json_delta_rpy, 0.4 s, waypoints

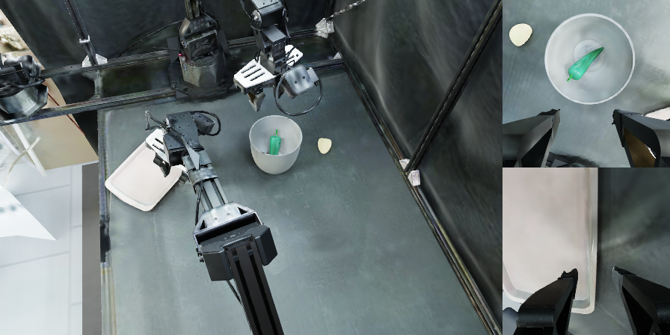R -130 111 41, -17 14 -97, 68 -70 -22, 34. L 107 161 190, 2 -4 -100, -91 -42 0, 50. Camera -68 -449 847, 12 55 -82, 97 -23 -1

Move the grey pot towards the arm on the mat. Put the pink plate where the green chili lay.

{"right": {"position": {"x": -0.8, "y": 0.0, "z": 7.7}, "rotation": {"roll": 0.6, "pitch": -0.1, "yaw": 0.4}, "grip": 0.54}, "left": {"position": {"x": -25.5, "y": -44.6, "z": -5.4}, "rotation": {"roll": 1.2, "pitch": 0.4, "yaw": -4.1}, "grip": 0.79}}
